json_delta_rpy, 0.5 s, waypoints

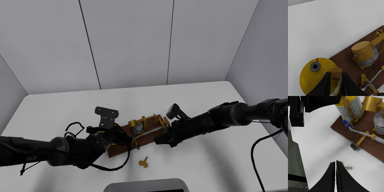R 279 -78 122, 6 82 -57, 79 -39 -47, 0. L 343 73 114, 74 -19 -64, -30 -95 -7, 13. Camera -36 -13 635, 73 -4 -69, -7 -100 -1

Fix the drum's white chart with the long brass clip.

{"right": {"position": {"x": 0.2, "y": 0.0, "z": -0.7}, "rotation": {"roll": -0.3, "pitch": 0.0, "yaw": -0.1}}, "left": {"position": {"x": 0.0, "y": 0.0, "z": -2.3}, "rotation": {"roll": 0.0, "pitch": 0.0, "yaw": 0.3}, "grip": 0.00}}
